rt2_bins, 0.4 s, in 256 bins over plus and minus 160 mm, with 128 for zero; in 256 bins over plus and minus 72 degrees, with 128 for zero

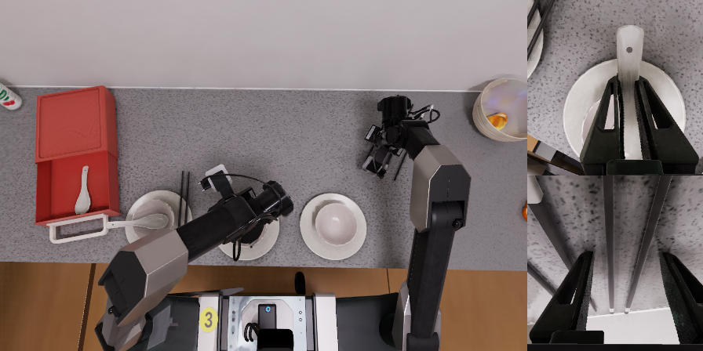R 503 -340 13, 30 -16 -94, 48 88 1, 51. L 302 91 135, 47 27 -84, 51 -86 1, 14. Camera 151 11 843, 28 0 -96, 1 -100 1

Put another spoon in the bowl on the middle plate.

0 128 128 128 128 128 128 117 127 126 98 128 128 128 255
